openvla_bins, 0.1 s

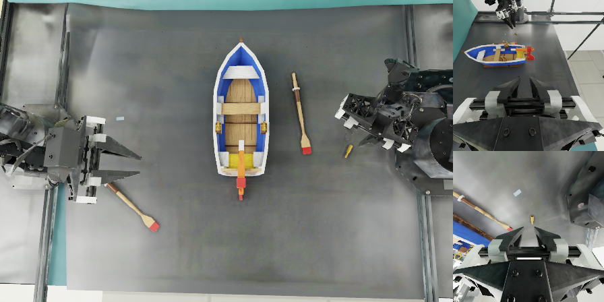R 286 -27 762, -11 35 93, 87 49 -8, 25. L -176 26 650, 86 13 49, -5 98 -18, 22. Camera 816, -3 -18 -98

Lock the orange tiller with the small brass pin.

128 128 128 128 128 128 85 128 128 128 128 128 128 74
